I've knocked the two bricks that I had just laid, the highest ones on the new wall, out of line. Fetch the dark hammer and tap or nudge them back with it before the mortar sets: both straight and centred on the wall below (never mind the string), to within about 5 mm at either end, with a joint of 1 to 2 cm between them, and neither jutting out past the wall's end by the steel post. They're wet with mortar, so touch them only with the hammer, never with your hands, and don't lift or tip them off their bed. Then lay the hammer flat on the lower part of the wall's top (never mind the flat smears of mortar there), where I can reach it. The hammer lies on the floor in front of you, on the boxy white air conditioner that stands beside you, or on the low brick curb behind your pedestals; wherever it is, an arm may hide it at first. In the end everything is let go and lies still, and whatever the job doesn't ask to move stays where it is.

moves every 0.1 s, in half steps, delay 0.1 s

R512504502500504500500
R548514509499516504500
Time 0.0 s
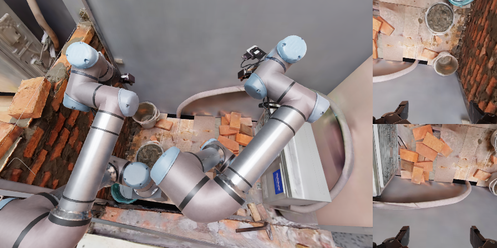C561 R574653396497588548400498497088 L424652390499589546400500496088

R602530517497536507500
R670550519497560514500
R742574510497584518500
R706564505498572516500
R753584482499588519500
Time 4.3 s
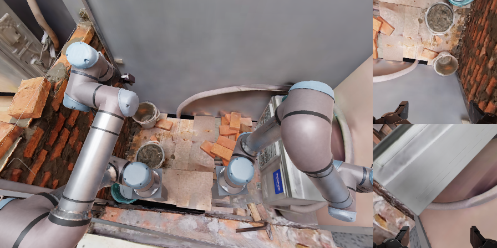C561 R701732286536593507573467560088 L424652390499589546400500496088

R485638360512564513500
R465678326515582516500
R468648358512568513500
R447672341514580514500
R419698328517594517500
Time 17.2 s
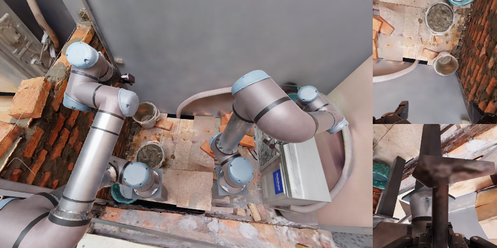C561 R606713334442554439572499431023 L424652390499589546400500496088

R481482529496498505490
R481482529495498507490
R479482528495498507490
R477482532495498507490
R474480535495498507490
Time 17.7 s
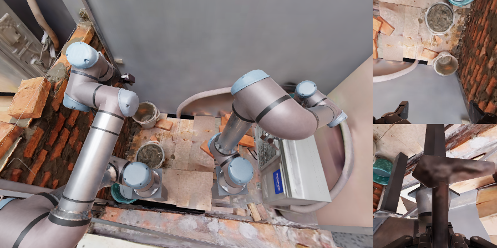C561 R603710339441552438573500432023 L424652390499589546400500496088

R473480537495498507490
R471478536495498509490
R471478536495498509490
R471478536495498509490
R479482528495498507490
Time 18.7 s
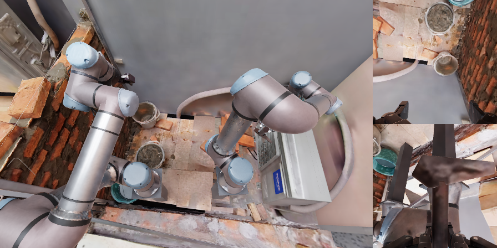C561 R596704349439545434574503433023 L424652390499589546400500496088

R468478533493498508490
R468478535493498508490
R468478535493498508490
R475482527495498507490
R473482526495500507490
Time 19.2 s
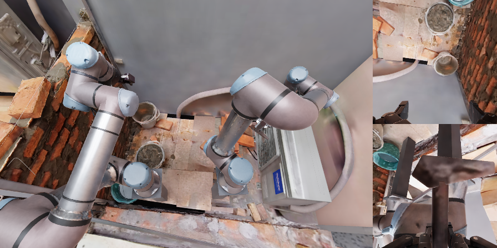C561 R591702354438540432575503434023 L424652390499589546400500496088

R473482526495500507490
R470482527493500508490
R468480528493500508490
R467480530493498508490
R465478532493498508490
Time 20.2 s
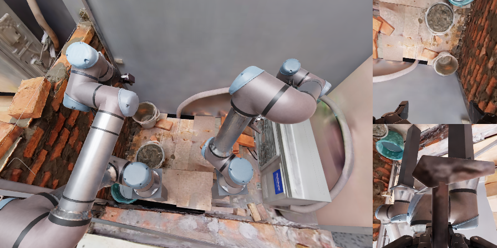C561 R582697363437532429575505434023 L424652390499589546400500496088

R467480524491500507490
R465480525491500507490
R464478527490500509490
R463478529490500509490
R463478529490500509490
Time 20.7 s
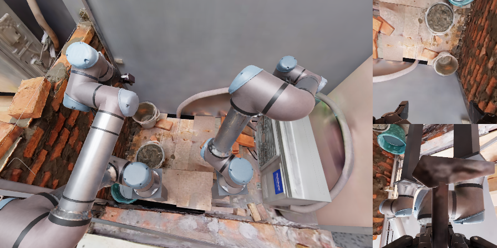C561 R578694367436527428575505434023 L424652390499589546400500496088

R463478529490498509490
R471482521493498506490
R471482521493498508490
R469482520493500508490
R466480523491500507490
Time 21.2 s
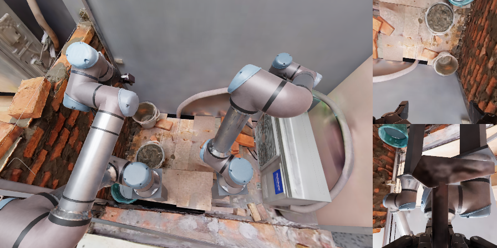C561 R573692370435522427576505435023 L424652390499589546400500496088

R463478524490500509490
R461478524490500509490
R460478526490500509490
R460476526490500509490
R460476526490500509490
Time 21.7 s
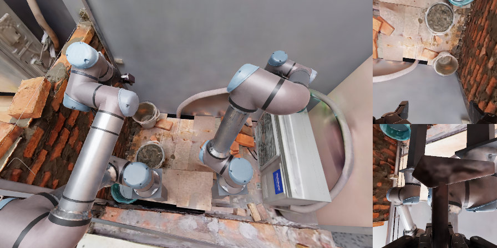C561 R568689374435516426576505435023 L424652390499589546400500496088

R470482518491500507490
R470482518491500507490
R468482518491500507490
R465478519491500507490
R462478522490500509490
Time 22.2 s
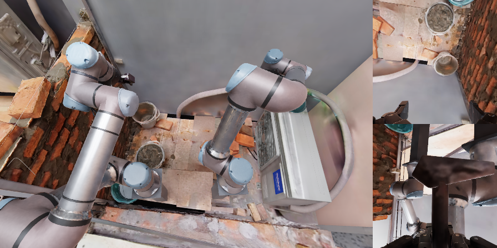C561 R563686377434510425575505435023 L424652390499589546400500496088

R460476521488500508490
R459476523488500508490
R459476523488500508490
R459476523488498508490
R468480516491500507490
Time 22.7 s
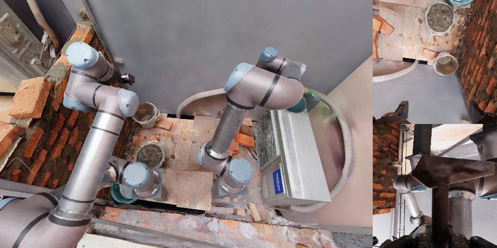C561 R557683380434504425575505434023 L424652390499589546400500496087

R468480516491500507490
R466480515490500509490
R464478516490500509490
R461476517490500509490
R459476519488500508490
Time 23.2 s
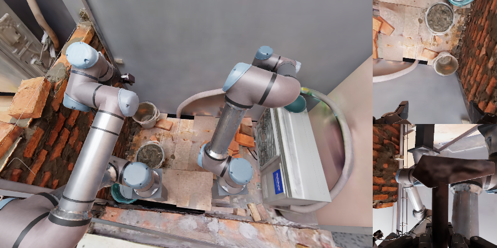C561 R552681383434498425575505434023 L424652390499589546400500496087

R459474519488500510490
R459474519488500510490
R459474519488500510490
R466480515491500507490
R466480515491500507490
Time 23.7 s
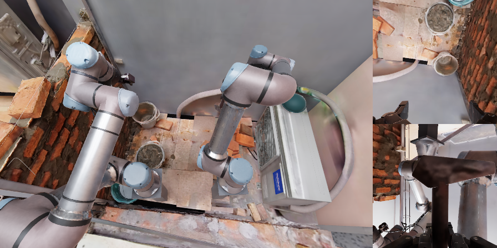C561 R546677386435491425575505434023 L424652390499589546400500496087

R467478513489500507490
R463476514488500508490
R460474515488500508490
R459474517488500510490
R458474516486500510490
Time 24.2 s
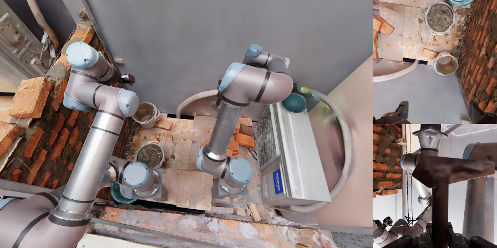C561 R541675388435485425575504434023 L424652390499589546400500496087

R458474516486500510490
R458474516486500510490
R468478511489500507490
R468478511489500507490
R468476511489502507490
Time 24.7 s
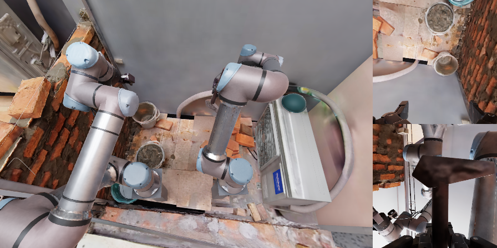C561 R535671390436477426575504434023 L424652390499589546400500496087

R463474512488502508490
R461472513488502508490
R459472512488502510490
R459472512486500510490
R459472512486500510490
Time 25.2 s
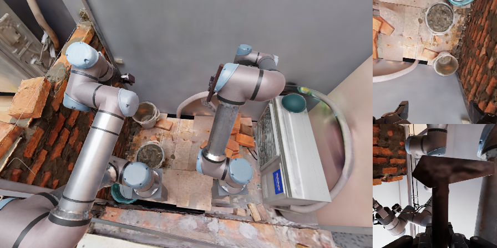C561 R530668391437472428574503433023 L424652390499589546400500496087

R458472514486500510490
R468478511489500507490
R439456515480502514490
R407434520469504520490
R378410524460508526490
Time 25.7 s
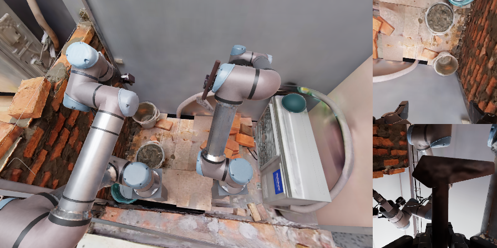C561 R524665393438464430574502433023 L424652390499589546400500496087

R358394525453510529490
R385416521462508522490
R382410518459510523490
R378406516457512522490
R367394514451516522490
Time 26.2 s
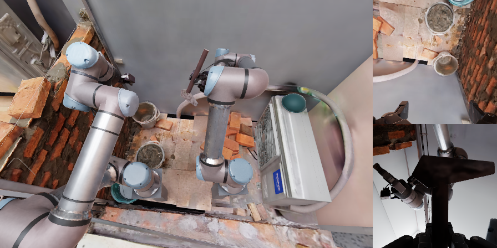C561 R505651396442442443571498430023 L424652390499589546400500496087

R355384511447518523490
R388408509458516516490
R382408507456520513490
R376406505455522511490
R401424503465518508490
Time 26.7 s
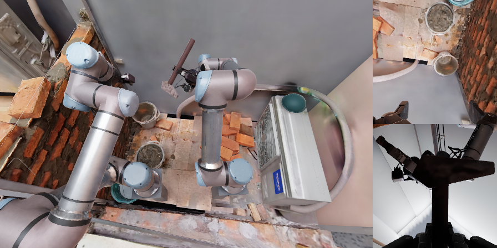C561 R486636397445425464566488426023 L424652390499589546400500496087

R428446503474514505490
R459468502484508503490
R478484500491504501490
R489490500
R496494500
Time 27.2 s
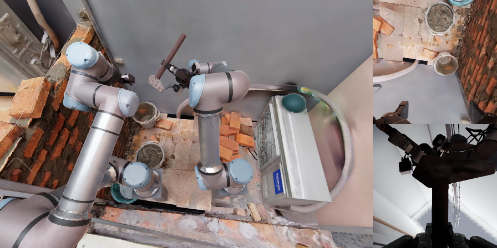C561 R476628398446419477561480423023 L424652390499589546400500496087

R497496501
hold
hold
hold
hold
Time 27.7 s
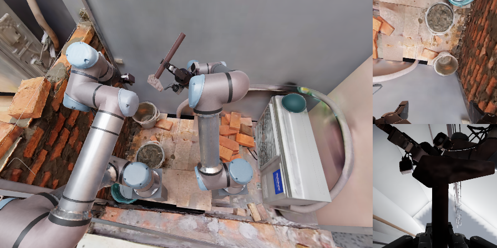C561 R475628398446419479561479423023 L424652390499589546400500496087

L506496500498504499500
L526488504496516499500
L555474506491534495500
L588456510488554491500
L620438511488574487500
L644420509489590483500
L659404509491600478500
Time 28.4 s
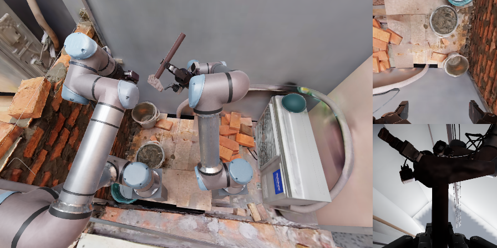C561 R475628398446419478561480424023 L433648391510590541401504516087

L664392506497604475500
L661388505500602472500
L647390502504592472500
L623402502505578474500
L592424500506558479500
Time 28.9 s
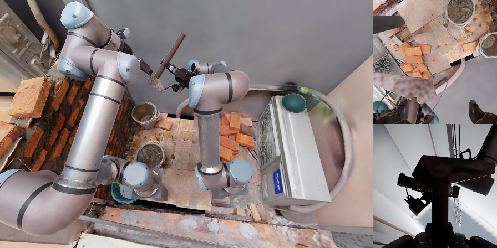C561 R475628398446419478561480424023 L457632392540588526424516563087

L560448499506538485500
L534470500504522491500
L517484500502512494500
L509492499501506498500
L504496500
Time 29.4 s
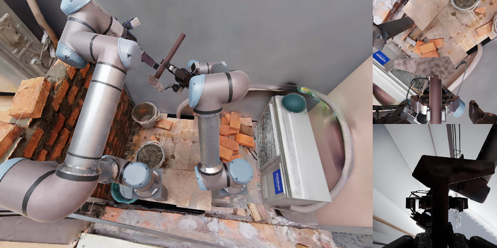C561 R475628398446419478561480423023 L466625392551584519439519577087

hold
hold
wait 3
L515524506
L544570514
L558594517
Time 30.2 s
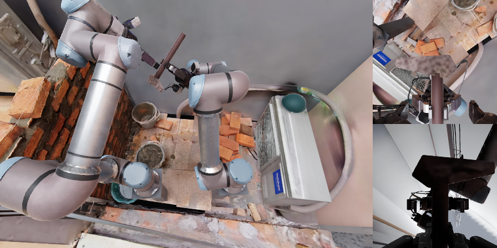C561 R475628398446419478561479423023 L467625392551584518440519578087

L551584513
L535562509
L520536503
L510520502
L504510500
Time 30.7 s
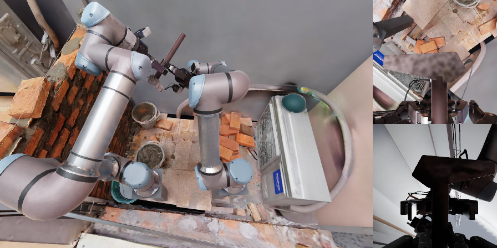C561 R475628398446419478561479423023 L473635394551584518440519578087

L502506501
hold
hold
hold
hold
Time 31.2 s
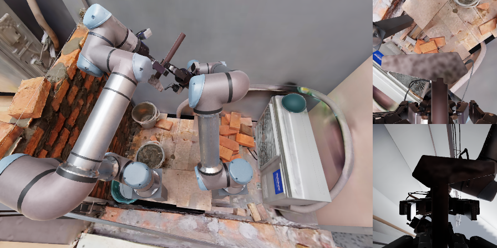C561 R475628398446419478561479423023 L474637394551584518440519578087

L498498499501498498460
L498498499501498498460
L498498499501498498460
hold
L500500500500500500460
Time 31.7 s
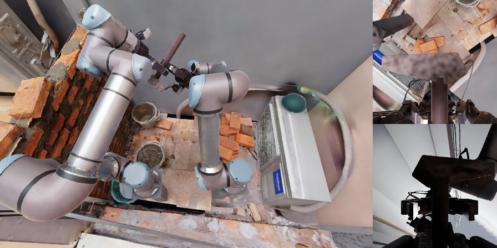C561 R475628398446419478561479424023 L474636394551584519440519577073

L500500500500500500460
L500500500500500500460
L500500500500500500460
L500500500500500500460
L500500500500500500466
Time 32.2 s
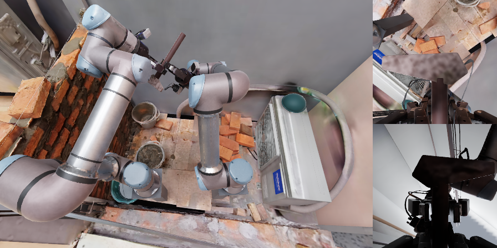C561 R475628398446419478561480424023 L474636394551584519440519577028

L503500499500500500477
L503500499500500500477
R500498500500500500540 L503500499500500500477
R500498500500500500540
R500498500500500500540
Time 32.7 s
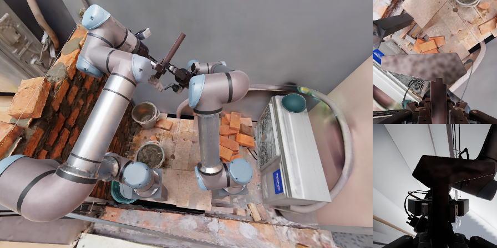C561 R475628398446419478561480424023 L474636394551584519439519577023

R500500500500500500540
R500500500500500500540
R500500500500500500540
R500500500500500500530
R500500500500500500524
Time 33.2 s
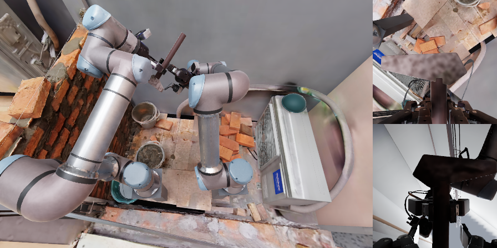C561 R475628398446419478561480424064 L474636394551584519440520577023

R500500500500500500522
R500500500500500500512
hold
hold
hold
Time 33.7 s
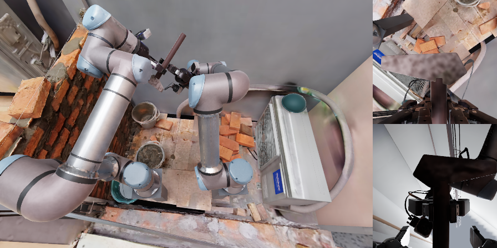C561 R475628398446419478561480424087 L474636394551584519440520577023

L495500502
L485500505501502503490
L469500510503504508490
L449500515507508511490
L428500520511510517490
L406500522513514522490
L387500522516516525490
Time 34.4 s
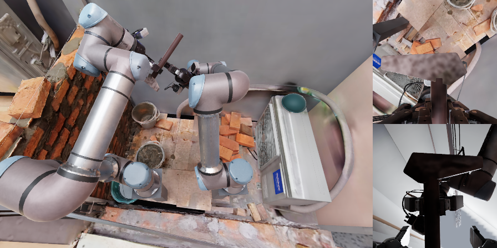C561 R475628398446419478561480424087 L470636395549585520441516579023

L366500520517520530490
L349500516515522534490
L333500507514526537490
L321498499511528538490
L310498488510532540490
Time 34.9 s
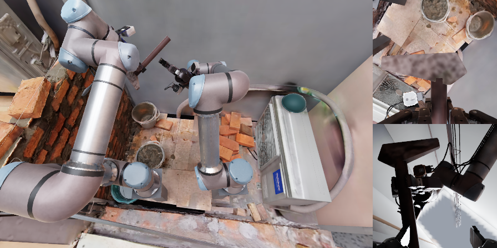C561 R475628398446419478561480424087 L448636398537590523449499586023

L304496475506534541490
L300494463503536542490
L299492450499538542490
L302490436493540540490
L307490423490540537490
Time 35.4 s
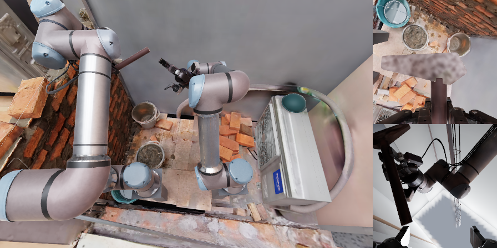C561 R475628398446419478561480424087 L419636395520596521466486593023

L317488414487540534490
L326486406486540531490
L339486401484540526490
L352486399483538523490
L369486399482536519490
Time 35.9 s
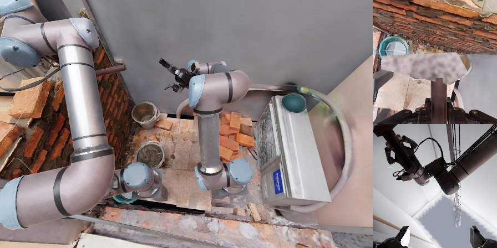C561 R475628398446419478561480424087 L392634382507599513489488599023

L385486403481532516490
L403488412482528513490
L420488423486524510490
L437490435487520506490
L456494453490514505490
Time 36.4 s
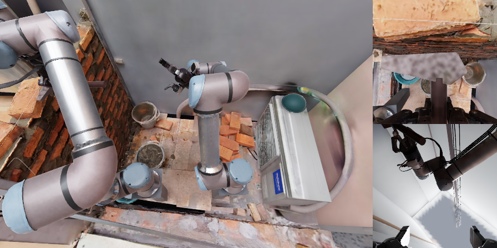C561 R475628398446419478561480424087 L376632369500600504505496600023

L472496468493510502490
L484498481496506500490
L491498490
L496500494
hold
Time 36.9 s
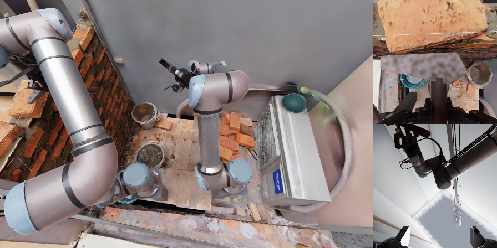C561 R475628398446419478561480424087 L370631364499600501511500599023

hold
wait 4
L498512499
L497522497501500503490
L495534496
L496538494
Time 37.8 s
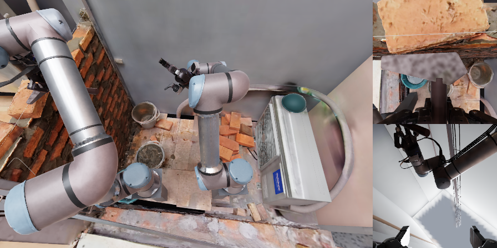C561 R475628398446419478561480424087 L370632363499600500511500599023

L496542494
L498546495
L498546495
L499546497499502502490
L499534497
